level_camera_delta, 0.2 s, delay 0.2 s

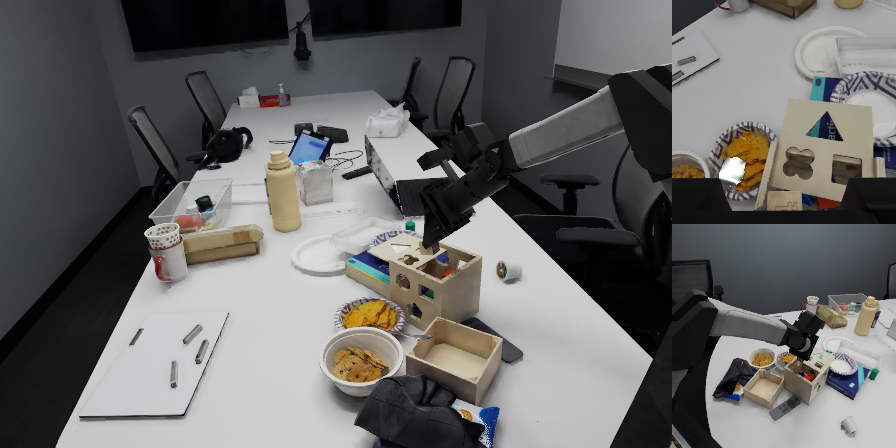R 158 424 788, -65 65 39, 61 13 78, 26. Camera 618, -3 42 91, 100 8 0

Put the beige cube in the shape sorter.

R507553489488500493490
